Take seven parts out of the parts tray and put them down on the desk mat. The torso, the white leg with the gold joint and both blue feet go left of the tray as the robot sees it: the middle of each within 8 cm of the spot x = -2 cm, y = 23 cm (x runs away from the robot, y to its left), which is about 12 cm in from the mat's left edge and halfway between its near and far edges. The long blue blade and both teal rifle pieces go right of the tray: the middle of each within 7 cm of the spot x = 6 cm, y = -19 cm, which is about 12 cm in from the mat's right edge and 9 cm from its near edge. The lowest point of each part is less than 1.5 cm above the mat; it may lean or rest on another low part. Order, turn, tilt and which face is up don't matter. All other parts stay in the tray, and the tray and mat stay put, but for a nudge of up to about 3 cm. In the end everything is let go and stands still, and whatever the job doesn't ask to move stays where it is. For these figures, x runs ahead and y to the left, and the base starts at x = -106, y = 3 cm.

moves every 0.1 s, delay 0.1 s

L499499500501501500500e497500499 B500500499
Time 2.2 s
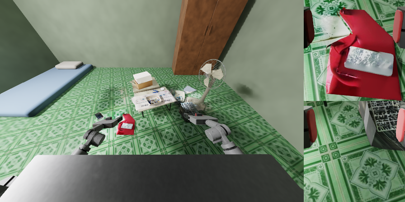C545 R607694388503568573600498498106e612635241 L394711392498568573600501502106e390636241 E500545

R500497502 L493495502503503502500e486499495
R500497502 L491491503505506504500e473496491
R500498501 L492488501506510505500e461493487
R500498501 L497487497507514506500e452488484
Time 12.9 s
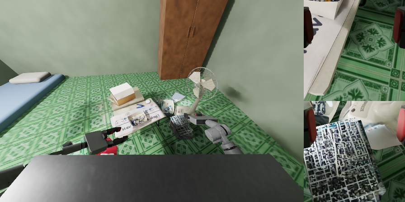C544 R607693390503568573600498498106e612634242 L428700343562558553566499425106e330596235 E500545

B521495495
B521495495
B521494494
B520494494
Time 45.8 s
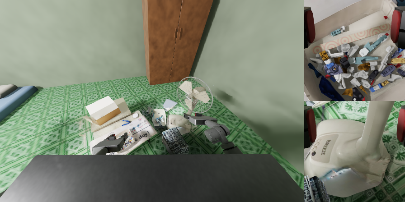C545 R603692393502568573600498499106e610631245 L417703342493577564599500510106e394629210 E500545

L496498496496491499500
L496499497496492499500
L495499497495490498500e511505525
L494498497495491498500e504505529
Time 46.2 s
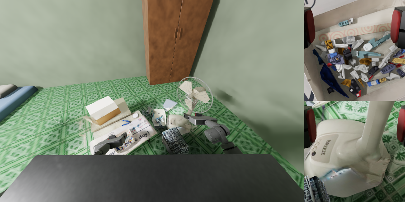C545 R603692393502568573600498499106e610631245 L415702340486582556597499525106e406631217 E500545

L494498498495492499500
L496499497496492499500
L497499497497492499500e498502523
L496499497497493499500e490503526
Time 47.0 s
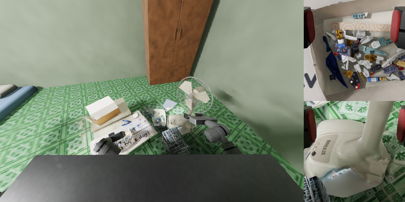C545 R603692393502568573600498499106e610631245 L412702338479587544590500545106e408633234 E500545

L497500499497494498500
L497500499497495499500
L498501499498497499500e492499513
L500502499e485500510
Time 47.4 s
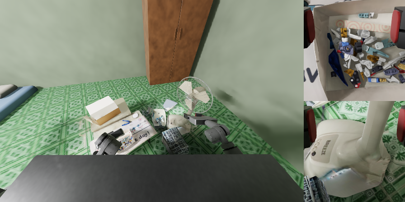C545 R603692393502568573600498499106e610631245 L410702337477590538586500551106e408634241 E500545

L500503499500499500500
L499503499
L499503500e490499506
L499503500499499500500e488499508
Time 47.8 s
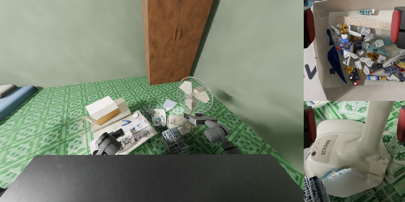C545 R603692393502568573600498499106e610631245 L410703336477590537585500553106e405634243 E500545

hold
hold
hold
hold
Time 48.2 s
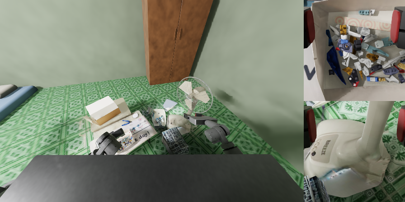C545 R603692393502568573600498499106e610631245 L410704337477590537585500553106e403634245 E500545

L499504499500500499460
L498508498500500499460
L498509497499500500460
L499509497499500500460
L498509497e489500501
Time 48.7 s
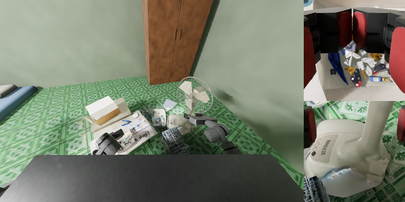C545 R603692393502568573600498499106e610631245 L409707336477591536585500553016e401634244 E500545

L499509498499500499494e488500501
L498510498499499499489
L498509498
L498509498
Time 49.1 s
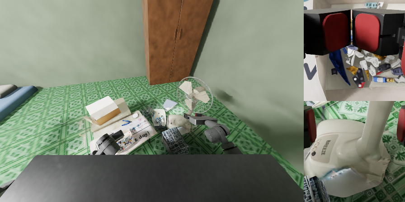C545 R603692393502568573600498499106e610631245 L409711335478591535584500554002e398634244 E500545

L498510497499500500500
L499511498
L500513500
L500512501
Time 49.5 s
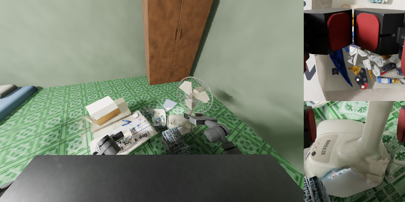C545 R603692393502568573600498499106e610631245 L408716334478591534584500554002e397634242 E500545

L500511500
L500509500
L500508500
L501506500
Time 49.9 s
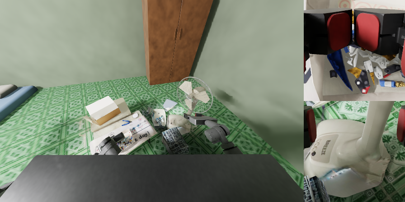C545 R603692393502568573600498499106e610631245 L408720334478591534584500554002e396634241 E500545

L501504499
L501502499
L500501499
L503501502
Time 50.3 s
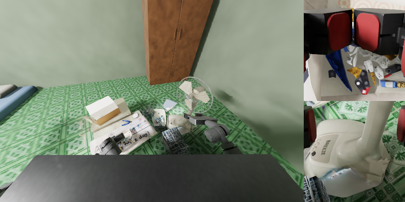C545 R603692393502568573600498499106e610631245 L408722334478591534584500554002e396634241 E500545

L506500505
L507500506
L508500506e500499509
L508500505e499499509
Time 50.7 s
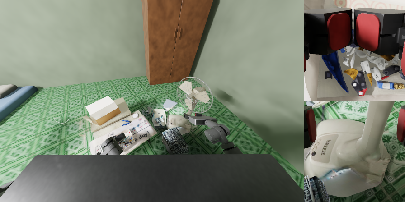C545 R603692393502568573600498499106e610631245 L410722335477591534584501554002e397634243 E500545

L507500505
L507499506
L507499506
L503500502
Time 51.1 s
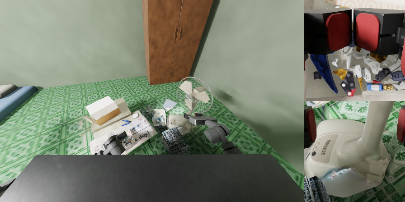C545 R603692393502568573600498499106e610631245 L413722337477591534584501554002e398634246 E500545

L498500498
L496500496e490500499
L496500496e489500499
L497495499
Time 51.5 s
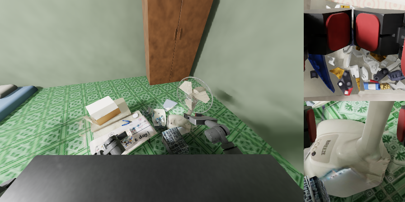C545 R603692393502568573600498499106e610631245 L413722337478591534584500554002e397634247 E500545

L498491500
L499488500
L500486500
L500488500
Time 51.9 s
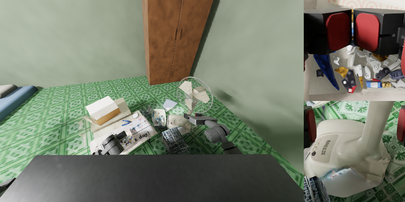C545 R603692393502568573600498499106e610631245 L412719337478591534584500555002e397634247 E500545

L500488500500500500518
L500486500500500500518
L500486501
L500490500
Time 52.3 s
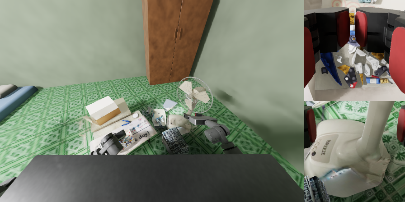C545 R603692393502568573600498499106e610631245 L412713336478592533584501555020e397634248 E500545

L502490499501501500540
L504487499502501501540
L503491500501500501540
L502492499501500501540
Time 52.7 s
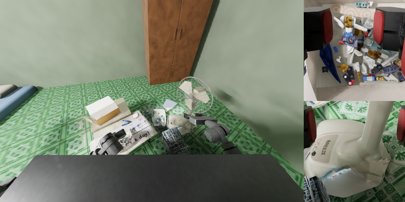C545 R603692393502568573600498499106e610631245 L413709337477591535584500554073e398634249 E500545

L504488498502500501525
L503491499501500500512
L500497500
hold
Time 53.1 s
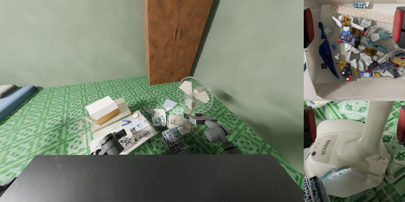C545 R603692393502568573600498499106e610631245 L414705336477590537584500554106e400634249 E500545

hold
hold
L501503502500500500460
L503507505499500500460
L504509505499500500460
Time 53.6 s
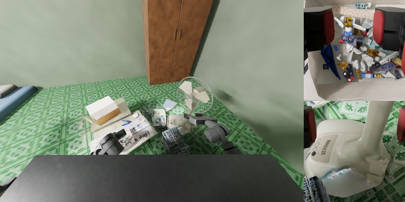C545 R603692393502568573600498499106e610631245 L414706336476590536584501554058e400634249 E500545

L504508506500500499460
L504508506
L504508506499500500493
L503508505499500500488
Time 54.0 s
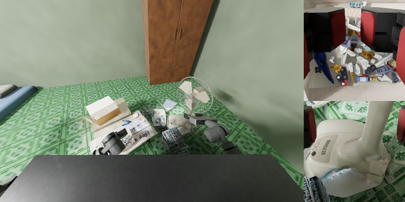C545 R603692393502568573600498499106e610631245 L415710339477591535584501554012e401634250 E500545

L504507506
L504508506499500499500
L504508506e496498510
L502510503e493499507
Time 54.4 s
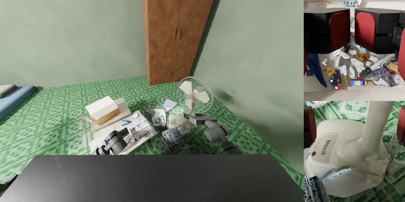C545 R603692393502568573600498499106e610631245 L417713341478591534584500554002e401633253 E500545

L501513500
L500512500
L501510500
L500509500
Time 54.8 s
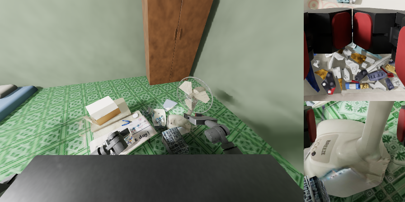C545 R603692393502568573600498499106e610631245 L418718342478591534584500554002e400633254 E500545

L500508500
L500507499
L501506499
L500504499e496499503
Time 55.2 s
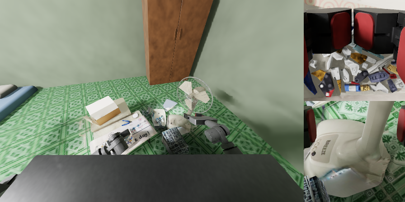C545 R603692393502568573600498499106e610631245 L418721342478591534584500554003e399633253 E500545

Le496499504
L503500502
L505500503
L506500504
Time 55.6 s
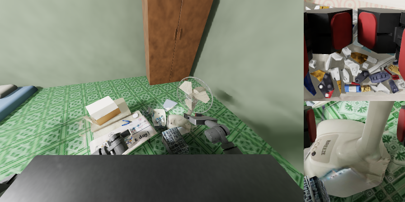C545 R603692393502568573600498499106e610631245 L418722342478591534584500554003e398633254 E500545

L505500505
L505501503
L506500504
L505500505
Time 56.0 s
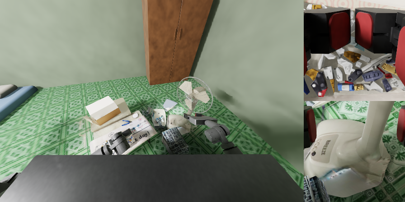C545 R603692393502568573600498499106e610631245 L420722344478591535584500554003e400633256 E500545

L506500505
L503495504
L500490502e496498508
L499487501e496498508
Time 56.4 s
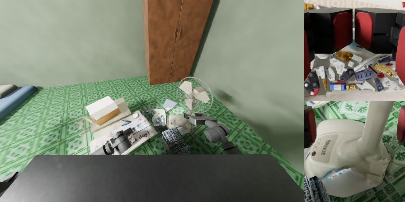C545 R603692393502568573600498499106e610631245 L423721346478591534584500554003e402632258 E500545

L500487500
L500488500
L500488500500500500518
L500487500500500500517
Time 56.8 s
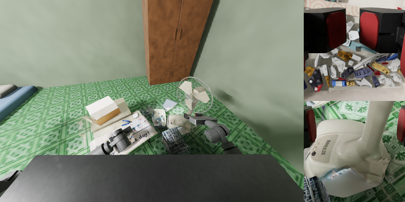C545 R603692393502568573600498499106e610631245 L422716346478591534584500554015e401632260 E500545

L500486500
L500489500
L497493496500500500540
L495494493500500500540
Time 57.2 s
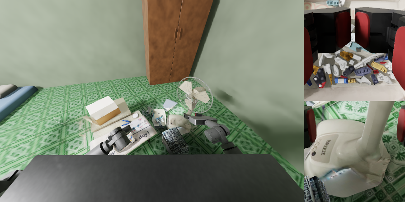C545 R603692393502568573600498499106e610631245 L422711345478591534584500554031e402631261 E500545

L494495493500500500540
L494496493501500501540
L495496494501500501526
L496497494500500500525
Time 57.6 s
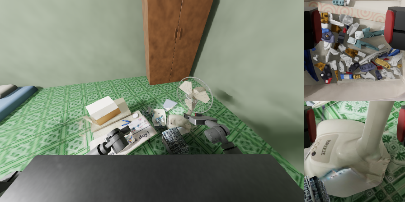C545 R603692393502568573600498499106e610631245 L421709343478591535584500554096e400632259 E500545

L497497496500500500508
L497498496
L497497496
L497497496e503502491
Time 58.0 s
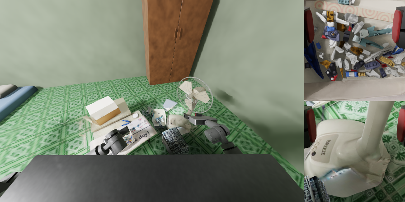C545 R603692393502568573600498499106e610631245 L419708341478591535584500554106e400632257 E500545

L497498497501500501500e504502490
L497498497
L498498497
L498498498
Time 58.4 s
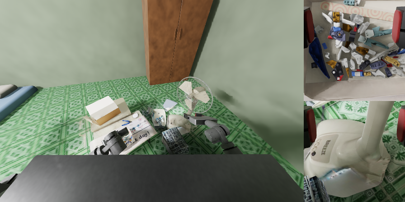C545 R603692393502568573600498499106e610631245 L418707339477591536584500554106e400633254 E500545

L498498497
L498498497
L498499497e503501492
L498498498e504501492
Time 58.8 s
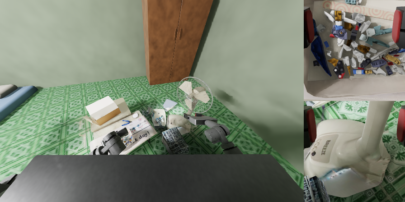C545 R603692393502568573600498499106e610631245 L417706338477591536584500554106e400633254 E500545

L497498498
L498498497
L498498497
L498498498501500500500
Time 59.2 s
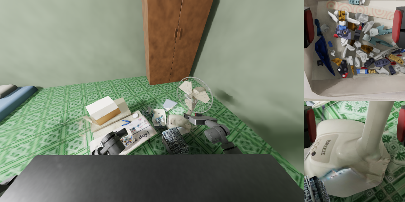C545 R603692393502568573600498499106e610631245 L416706337477591536584500554106e400633251 E500545

hold
hold
Le504500497
Le504500497
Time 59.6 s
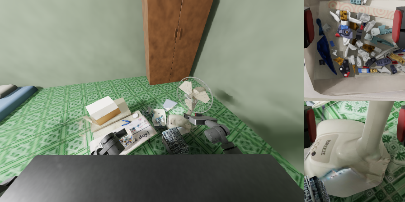C545 R603692393502568573600498499106e610631245 L415705336477590536584500554106e400634250 E500545

hold
hold
hold
L499504501500500500460
L497507502499500500460
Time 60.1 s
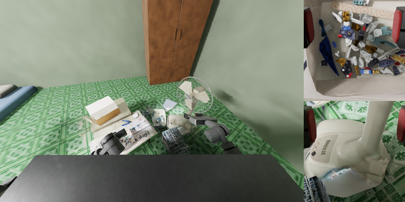C545 R603692393502568573600498499106e610631245 L415705336477590536584500554080e400634250 E500545

L496508502499500500460
L497508503499500499460
L496508503499500499483
L496508503499501500487
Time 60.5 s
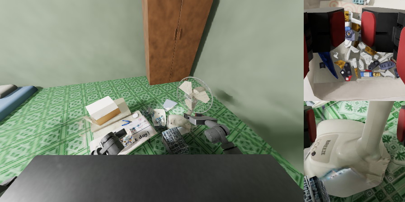C545 R603692393502568573600498499106e610631245 L414709337477591535584500554013e399634250 E500545

L497508503
L497508503
L497508502499500499500
L496508502
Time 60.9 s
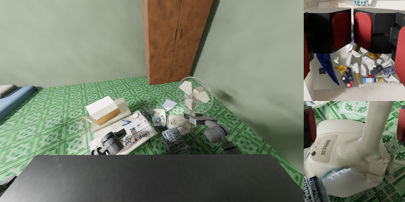C545 R603692393502568573600498499106e610631245 L413712339478591534584500554002e398634250 E500545

L498511501
L499513501
L500512501
L500511500
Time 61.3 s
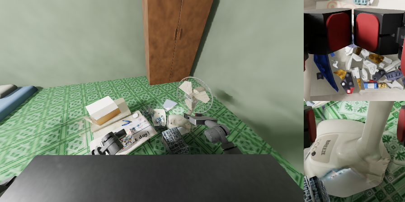C545 R603692393502568573600498499106e610631245 L412717340478591534585500553002e396634250 E500545

L500509500
L500508500
L500506499
L501505499
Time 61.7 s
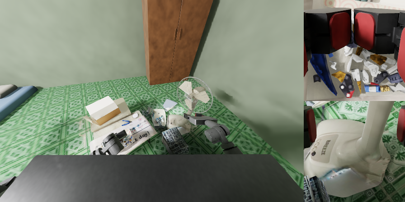C545 R603692393502568573600498499106e610631245 L412721340478591534585500553002e396634249 E500545

L500503499
L500501500
L503501502
L506500504
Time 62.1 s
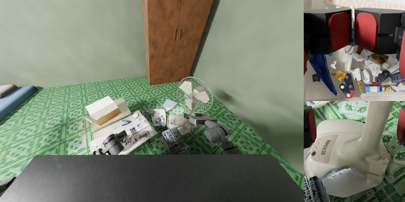C545 R603692393502568573600498499106e610631245 L412722339478591534585500553002e396634249 E500545

L507500504
L507500504
L507500504
L507500505
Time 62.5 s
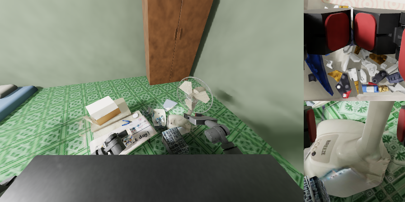C545 R603692393502568573600498499106e610631245 L414722341478591534585501553002e397634251 E500545

L507500505
L507500504e499498509
L507499505e498498510
L507500505
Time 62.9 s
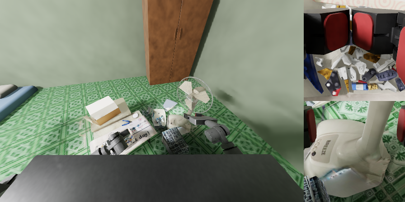C545 R603692393502568573600498499106e610631245 L417722343478592534585500553002e399633254 E500545

L507500505
L507500504
L504495503
L500491502
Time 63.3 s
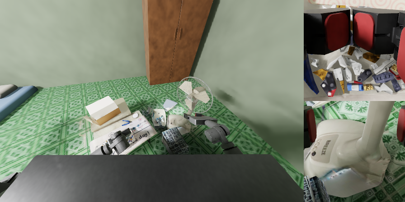C545 R603692393502568573600498499106e610631245 L419722345478591534585501553002e400632256 E500545

L500488501e495499506
L500487500e496498507
L500489500
L499488500500500500518
